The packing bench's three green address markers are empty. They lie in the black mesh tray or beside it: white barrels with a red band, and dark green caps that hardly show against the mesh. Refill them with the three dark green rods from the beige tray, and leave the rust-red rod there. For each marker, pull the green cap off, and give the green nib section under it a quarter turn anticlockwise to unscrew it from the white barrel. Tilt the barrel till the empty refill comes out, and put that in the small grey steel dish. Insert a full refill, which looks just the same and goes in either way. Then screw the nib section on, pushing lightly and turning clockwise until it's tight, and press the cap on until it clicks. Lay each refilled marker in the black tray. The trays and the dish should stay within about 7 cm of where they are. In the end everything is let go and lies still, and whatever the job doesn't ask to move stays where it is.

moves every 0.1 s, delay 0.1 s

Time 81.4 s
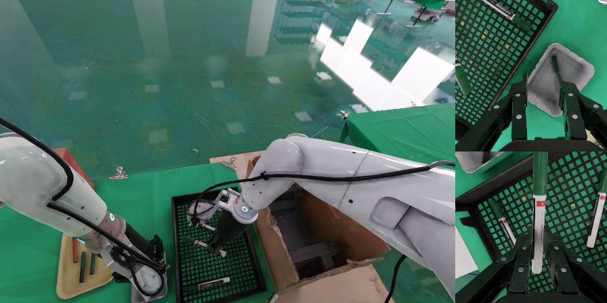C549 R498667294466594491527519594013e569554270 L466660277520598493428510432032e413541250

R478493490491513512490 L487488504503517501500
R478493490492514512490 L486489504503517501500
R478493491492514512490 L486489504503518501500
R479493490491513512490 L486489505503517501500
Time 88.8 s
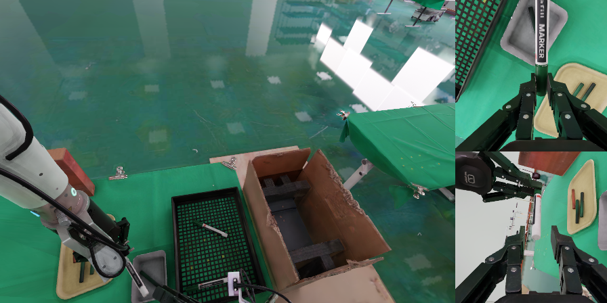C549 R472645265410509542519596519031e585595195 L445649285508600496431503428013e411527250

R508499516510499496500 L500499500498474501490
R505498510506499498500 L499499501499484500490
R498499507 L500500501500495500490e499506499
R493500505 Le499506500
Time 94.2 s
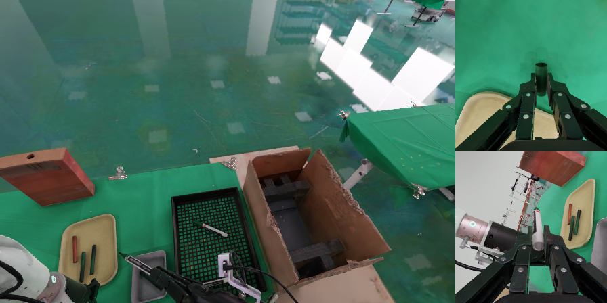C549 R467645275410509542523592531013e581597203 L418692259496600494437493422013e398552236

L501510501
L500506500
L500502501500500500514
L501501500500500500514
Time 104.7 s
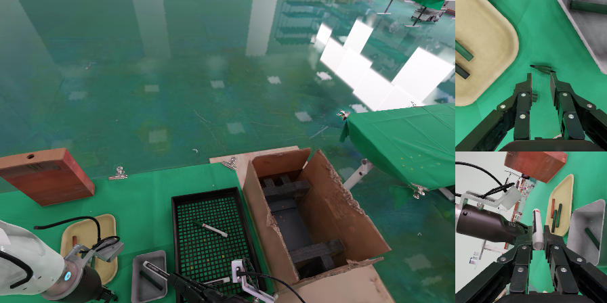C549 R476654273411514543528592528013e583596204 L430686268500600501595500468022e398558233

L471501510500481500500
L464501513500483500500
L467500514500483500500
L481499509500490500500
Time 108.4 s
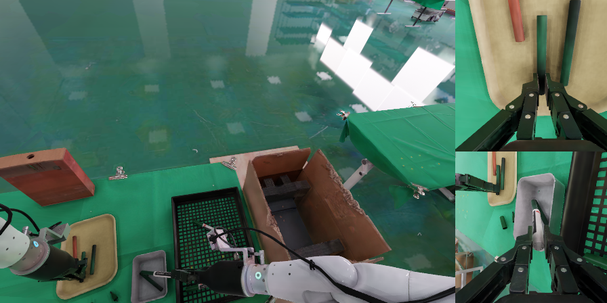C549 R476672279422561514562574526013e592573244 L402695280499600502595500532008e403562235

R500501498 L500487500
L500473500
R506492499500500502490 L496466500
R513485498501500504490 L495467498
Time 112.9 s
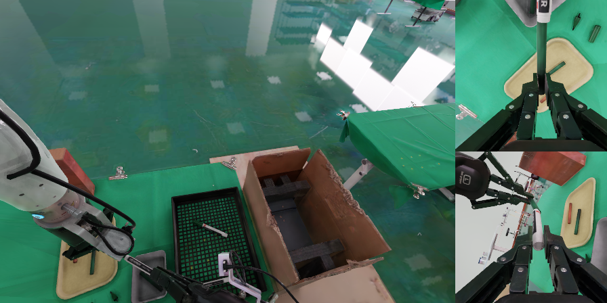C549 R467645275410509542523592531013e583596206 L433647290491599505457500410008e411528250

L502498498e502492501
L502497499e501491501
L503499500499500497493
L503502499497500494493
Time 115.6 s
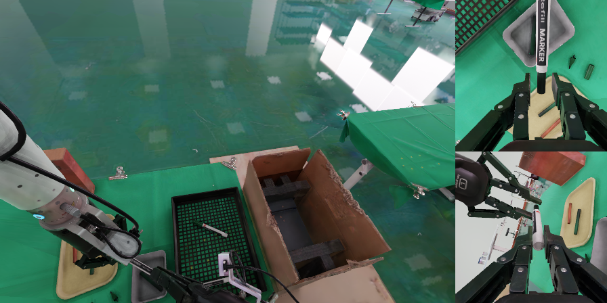C549 R467645274410509542523592531013e583596205 L445649284509599496456500410026e409531249

R524500491 L470507509
R513500496 L483517497501502500500
R505501500 L491527487501504501500
R502501501 L493530483500505502500
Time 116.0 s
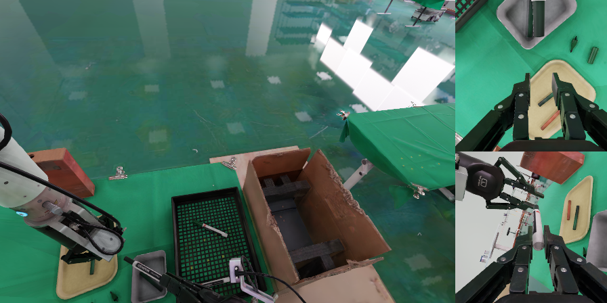C549 R473645271409509541523592530013e587594203 L435654286508600497454501411026e406534247

L493529485501505502500
R502501501 L495530484502505502500
L495529483501505502500
L496529483501506501500
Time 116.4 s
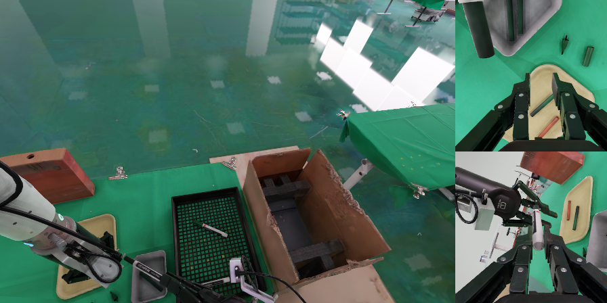C549 R473645271409509542523592531013e587594203 L432666279505600497448500415026e403540244

L496530484501505501500
L495528484501504502500
L498517491501503501500
L499513492500503500500
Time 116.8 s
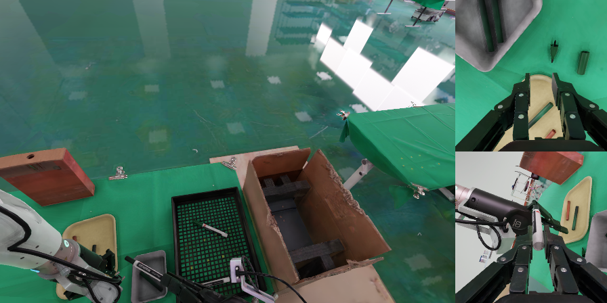C549 R474645272410509542523592531013e587594203 L431677273502600499442500418026e401546241

L498514493501503501500
L498515490
L499511493500502500500
L499509495
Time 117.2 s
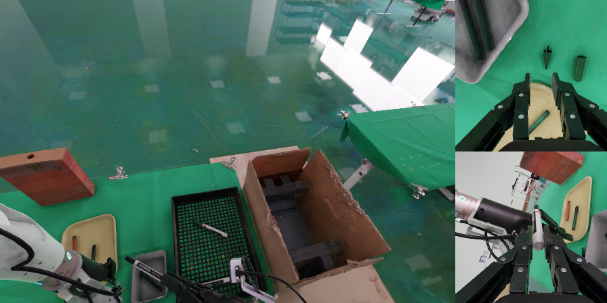C549 R474645272410509542523592531013e587594203 L430683270501600499439500420026e400549240

L499508496501501500500
L499507495
L499507495500501501500
L499507496
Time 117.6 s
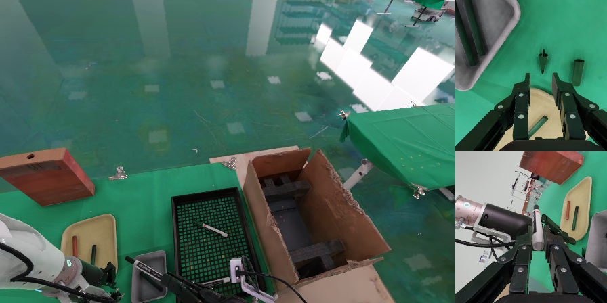C549 R474645272410509542523592531013e587594203 L429685269501600500438500421026e400551238

L501506497500502500500
L500503499
hold
hold
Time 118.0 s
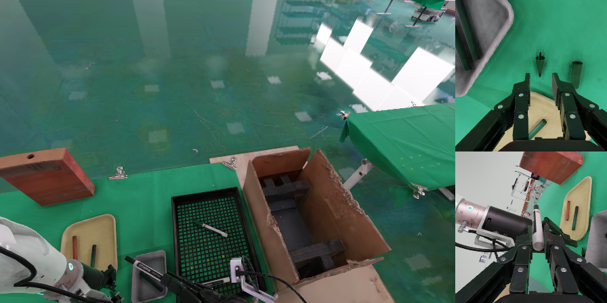C549 R474645272410509542523592531013e587594203 L429687268500600500437500422026e400552238

hold
L500512500
L500523499
L502522498
L502516500
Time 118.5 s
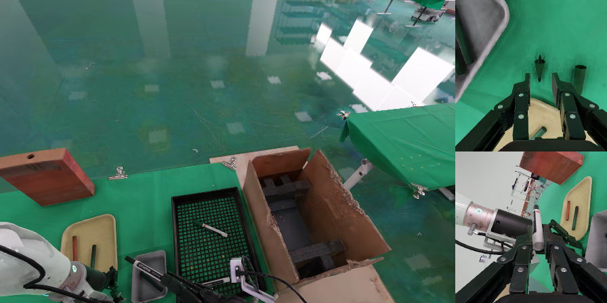C549 R474645272410509542523592531013e587594203 L428693267500600500437500422026e402555238

L501509501
L502505500
L502502500500501500474
L502501500500501500474
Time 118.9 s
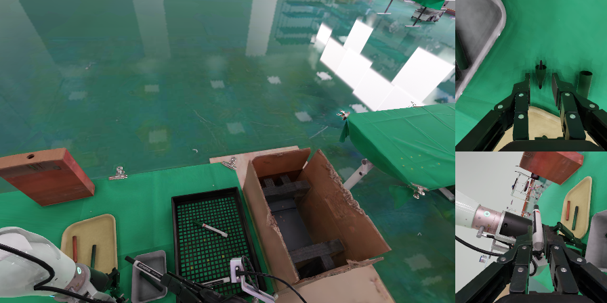C549 R474645272410509542523592531013e587594203 L429696268500600500437500422021e403558238

L501501500500500500486
L501500500500500500492
L501500500500500500492
L501500500500500500492
L501486502
L501471504500499500492
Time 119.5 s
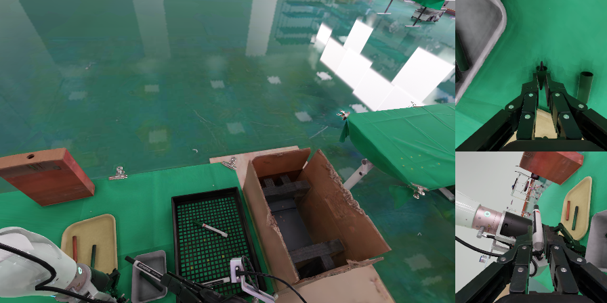C549 R474645272410509542523592531013e587594203 L429695268500600500437500423009e403557238

L499465507
L500469513500496500492
L501471520500493500492
L502472523501493500492
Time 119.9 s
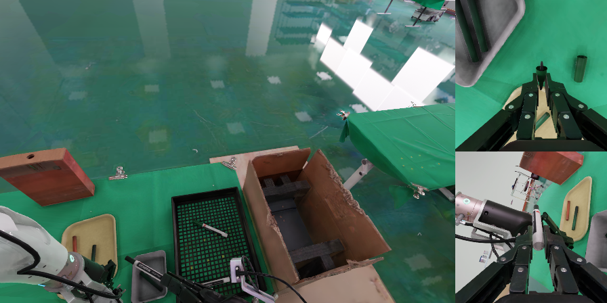C549 R474645272410509542523592531013e587594203 L429683272500600500440500420009e402550240

L502473523500493500492e506489508
L502473523500493500492
L503473523500493500492
L503472521500494500492
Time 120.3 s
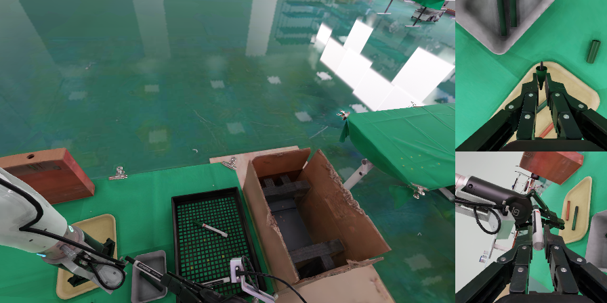C549 R474645272410509542523592531013e587594203 L430672281499600500448500414009e405544244

L504471521500494500492
L504474519500495500492
L503484512500497500492
R494500502 L504485503
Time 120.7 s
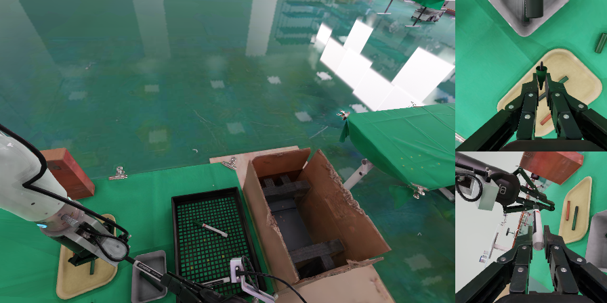C549 R474645272410509542523592531013e587594203 L431662289499600501455500411009e409539248

R490501504 L505483499
R487499504 L505483500
R488500502 L503487499
R490500501 L503489499
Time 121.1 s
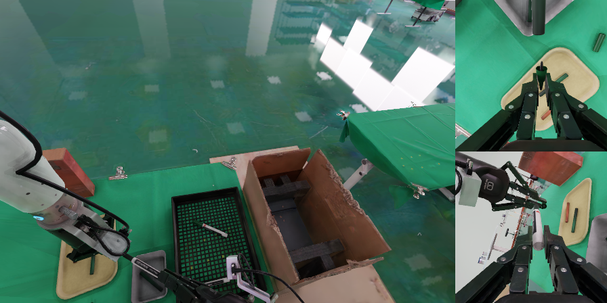C549 R471645273410509542524592531013e585595204 L432656290499600500456500410009e410535249

R492500501 L502490500500499500492
R493500501 L502491500
R493500501 L503492499
R492500501 L503492499
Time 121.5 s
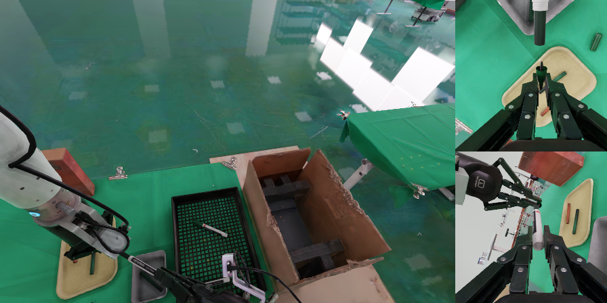C549 R469645275410509542524592531013e584596205 L433652290499600500456500410009e410533249

R493500500 L502493499
R495500499 L501495500
R497500499 L501498500
R497499499
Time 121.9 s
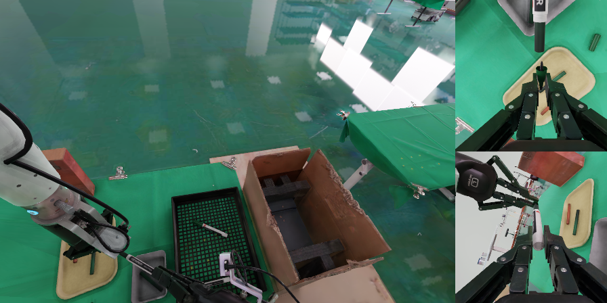C549 R468646275410509542524592531013e583596205 L434650290499600500456500410009e410532249

R497499498
R497500498
R498500499
hold
hold
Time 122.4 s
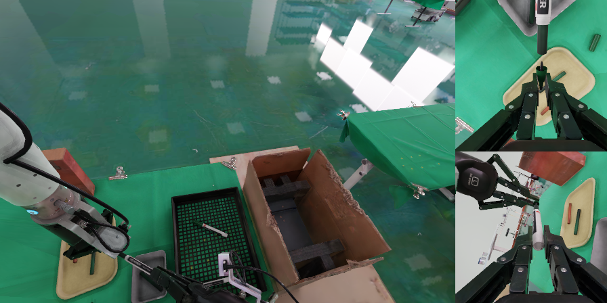C549 R467645275410509542523592531013e583596206 L434650290499600500456500410009e410531250

hold
L509498496
L517497492
L521497490
L520498490
L515499492
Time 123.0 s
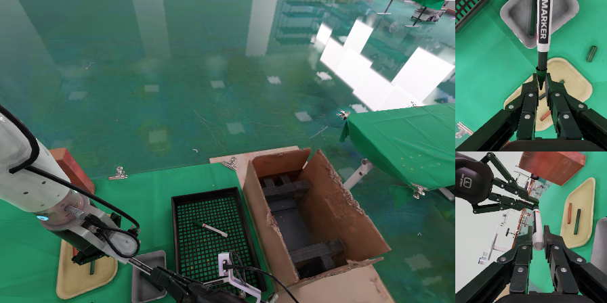C549 R467645275410509542523592531013e583596206 L441649286499600500457500410009e411531250

L510499495
L507499497
L506500498
R500500500480502508490 L506500497
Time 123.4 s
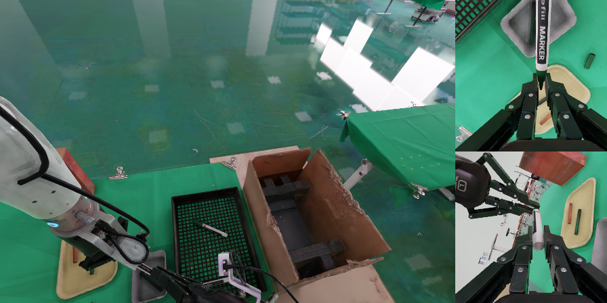C549 R467645275410509542523592531013e583596206 L445649284498600500457500410009e412530251

R500500500460504517490 L507500497e500494500
R500500501456505520490 L508500498e500494500
R501499501456505520490 L509500499
R500499501455504520490 L507500498
